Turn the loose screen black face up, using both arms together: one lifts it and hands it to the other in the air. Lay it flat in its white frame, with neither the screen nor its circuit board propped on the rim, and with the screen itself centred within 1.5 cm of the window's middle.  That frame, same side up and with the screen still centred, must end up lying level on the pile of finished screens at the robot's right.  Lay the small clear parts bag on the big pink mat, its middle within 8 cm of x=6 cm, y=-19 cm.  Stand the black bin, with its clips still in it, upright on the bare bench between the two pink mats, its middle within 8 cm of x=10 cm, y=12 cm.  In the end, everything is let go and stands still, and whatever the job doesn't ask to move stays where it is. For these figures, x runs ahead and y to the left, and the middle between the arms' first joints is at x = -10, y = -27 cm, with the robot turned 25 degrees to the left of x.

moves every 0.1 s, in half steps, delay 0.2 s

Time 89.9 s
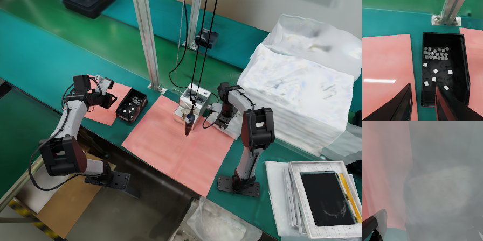C563 R570733364516598490555499583088 L426702387534574558589496454029

R503504501
R501504502
R501504502
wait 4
R498504496500496500500
R497504488
R490504454500482500500
R481506419499470498500
R470500380502454499500
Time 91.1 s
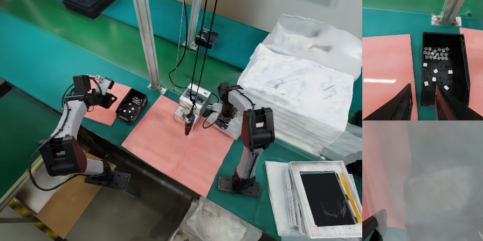C563 R571734363517598491555499584088 L426702387534574558589496454029

R463494370504446500500
R462496366507440501500
R462500366507438501500
R452504370504438500500
R444504372503440501500
